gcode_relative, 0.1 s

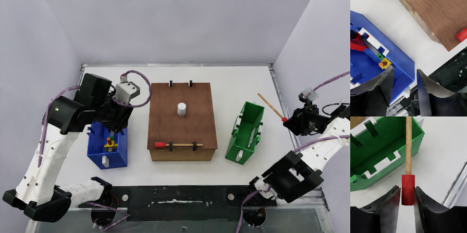R 229 -419 249, 71 40 -58, 51 -86 3, 18. L 200 192 310, 48 -37 -80, -65 -76 -4, 35. Camera -162 15 944, 51 -1 -86, -1 -100 0

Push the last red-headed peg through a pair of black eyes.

T1 G91 G1 X13.3 Y6.6 Z2.5 A-0.1 B-0.1 C3.7 S0.0
T2 G91 G1 X2.2 Y8.0 Z3.4 A-0.4 B-0.2 C3.7 S35.6
